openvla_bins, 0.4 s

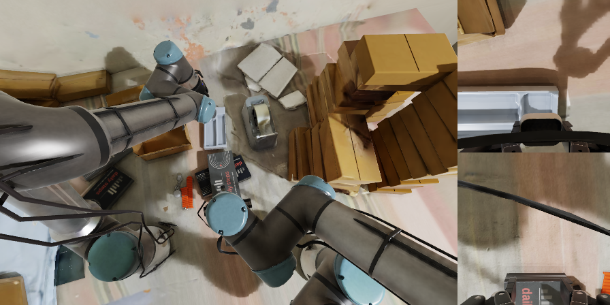R -3 179 648, 0 23 97, -98 17 -4, 56. L -84 -197 836, 32 29 90, -5 -95 32, 50. Camera 761, -3 -37 -93

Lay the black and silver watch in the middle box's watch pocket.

128 128 128 128 128 128 164 127 130 136 128 128 127 29
